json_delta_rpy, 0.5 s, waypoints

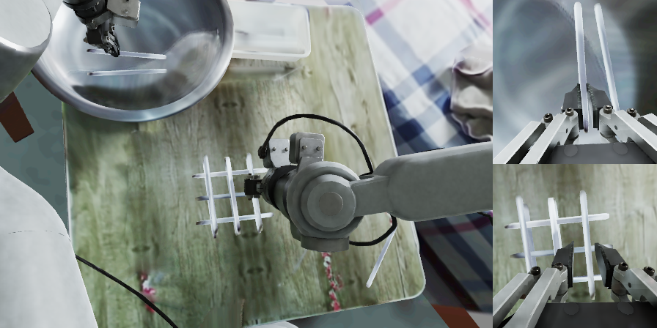R 341 -36 56, 27 -1 -96, -1 -100 1, 26. L 611 213 25, -2 -26 -97, -100 3 1, 7. Camera 151 197 848, 27 -26 -93, -7 -97 25

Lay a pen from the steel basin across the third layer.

{"right": {"position": {"x": -68.9, "y": -129.3, "z": 0.1}, "rotation": {"roll": 0.5, "pitch": 0.3, "yaw": -16.4}}, "left": {"position": {"x": -60.4, "y": -48.8, "z": 89.8}, "rotation": {"roll": 0.3, "pitch": -0.4, "yaw": 1.7}, "grip": 0.00}}
